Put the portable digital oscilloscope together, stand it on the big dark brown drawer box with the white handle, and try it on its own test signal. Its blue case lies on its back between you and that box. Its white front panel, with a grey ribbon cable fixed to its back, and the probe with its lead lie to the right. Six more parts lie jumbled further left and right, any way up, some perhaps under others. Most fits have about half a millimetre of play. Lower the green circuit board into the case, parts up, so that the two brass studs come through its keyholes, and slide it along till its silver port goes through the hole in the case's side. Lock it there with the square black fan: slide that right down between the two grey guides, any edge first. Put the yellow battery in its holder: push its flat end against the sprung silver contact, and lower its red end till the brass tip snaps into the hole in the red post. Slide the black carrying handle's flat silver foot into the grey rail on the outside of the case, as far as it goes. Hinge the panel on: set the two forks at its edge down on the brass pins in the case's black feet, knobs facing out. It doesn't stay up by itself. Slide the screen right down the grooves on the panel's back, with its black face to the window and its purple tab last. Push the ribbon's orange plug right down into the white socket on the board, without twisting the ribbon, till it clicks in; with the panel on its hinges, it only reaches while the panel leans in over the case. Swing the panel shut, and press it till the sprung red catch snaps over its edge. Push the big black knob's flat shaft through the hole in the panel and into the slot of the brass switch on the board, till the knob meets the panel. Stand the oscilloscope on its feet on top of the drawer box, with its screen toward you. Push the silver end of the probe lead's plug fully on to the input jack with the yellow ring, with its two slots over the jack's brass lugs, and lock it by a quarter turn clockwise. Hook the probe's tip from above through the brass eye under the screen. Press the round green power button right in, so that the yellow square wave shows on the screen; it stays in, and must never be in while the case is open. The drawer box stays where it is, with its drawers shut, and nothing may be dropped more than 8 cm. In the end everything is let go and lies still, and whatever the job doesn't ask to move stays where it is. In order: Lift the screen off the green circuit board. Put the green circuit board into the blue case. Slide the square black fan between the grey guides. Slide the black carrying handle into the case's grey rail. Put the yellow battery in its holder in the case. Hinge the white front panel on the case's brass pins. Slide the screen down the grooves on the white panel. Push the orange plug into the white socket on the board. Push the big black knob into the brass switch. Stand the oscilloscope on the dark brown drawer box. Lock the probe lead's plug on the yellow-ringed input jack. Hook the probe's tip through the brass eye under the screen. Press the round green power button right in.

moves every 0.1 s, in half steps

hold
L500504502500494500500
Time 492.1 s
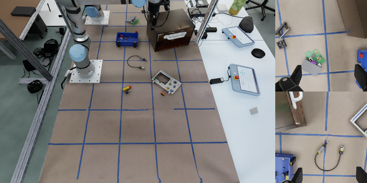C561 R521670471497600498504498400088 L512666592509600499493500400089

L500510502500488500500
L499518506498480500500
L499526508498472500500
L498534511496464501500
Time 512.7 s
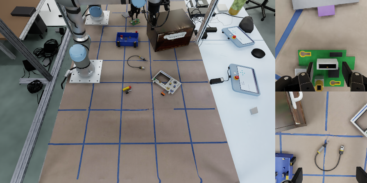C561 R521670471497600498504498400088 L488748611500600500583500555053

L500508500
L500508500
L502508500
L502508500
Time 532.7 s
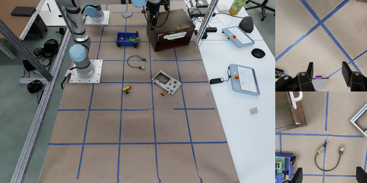C561 R521670471497600498504498400088 L523715599461592502446478419053

L544592728532396548500
L529574682526418538500
L519580695529414542500
L505584698529416544500
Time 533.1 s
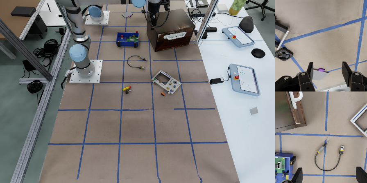C561 R521670471497600498504498400088 L527724623446584494484483403053

L494586703530414546500
L484582695527420544500
L480572667525432541500
L482554626517450532500
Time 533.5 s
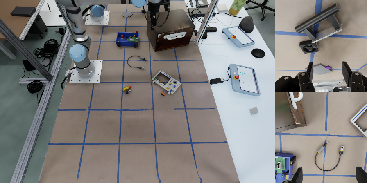C561 R521670471497600498504498400088 L526734646436575483519494402053

L485536581511468520500
L489522548506480513500
L494514525503490506500
L496508511503496504500
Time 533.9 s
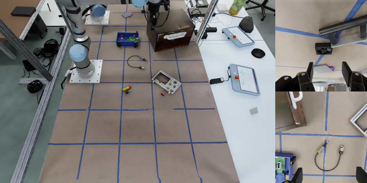C561 R521670471497600498504498400088 L525737654433571479529499404053

L499506504
hold
hold
hold
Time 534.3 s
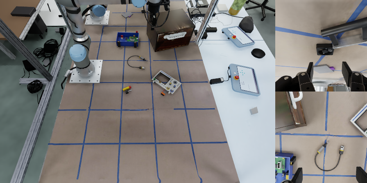C561 R521670471497600498504498400088 L525737655432570479530500405053

hold
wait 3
L496504499501498496508
L491512497501498494508
L486518498502498489508
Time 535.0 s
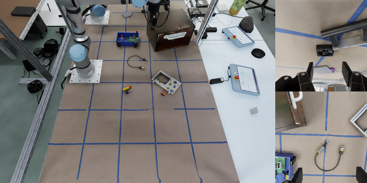C561 R521670471497600498504498400088 L525738654433571479530500405056

L488514498503498491508
L486516500502498489500
L486518500502498489500
L484520501504496487500
